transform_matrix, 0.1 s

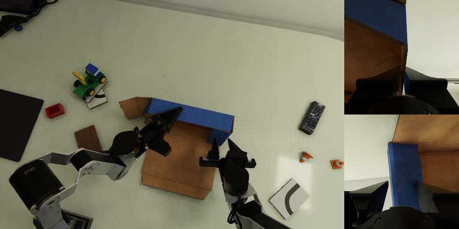R 354 -110 80, 86 25 -45, -22 97 12, 45. L 394 42 160, 82 -57 2, -1 3 100, 3. Camera 155 0 771, 34 9 -94, 24 -97 -1
right matrix: -0.461 -0.222 0.859 0.354 0.002 0.968 0.251 -0.110 -0.888 0.117 -0.446 0.080; gripper: 0.045
left matrix: 0.569 -0.007 0.822 0.394 0.822 0.029 -0.569 0.042 -0.019 1.000 0.022 0.160; gripper: 0.003

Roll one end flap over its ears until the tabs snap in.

right matrix: -0.452 -0.220 0.864 0.357 0.012 0.968 0.252 -0.108 -0.892 0.124 -0.435 0.083; gripper: 0.046
left matrix: 0.581 0.046 0.813 0.389 0.813 0.004 -0.582 0.041 -0.029 0.999 -0.035 0.144; gripper: 0.000
